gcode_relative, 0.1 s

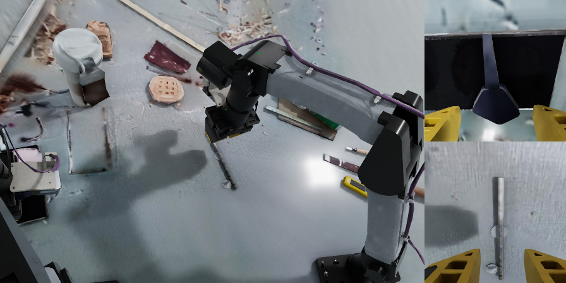R 315 -18 72, -1 0 -100, 29 -96 -1, 31. L 201 413 36, 2 1 -100, -98 -19 -2, 55. Camera -26 197 697, 44 -26 -86, -12 -97 23

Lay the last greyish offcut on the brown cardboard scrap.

T1 G91 G1 X0.0 Y0.0 Z0.0 A0.0 B0.0 C0.0 S30.4
T2 G91 G1 X0.5 Y0.0 Z9.7 A0.1 B-0.1 C0.0 S56.0
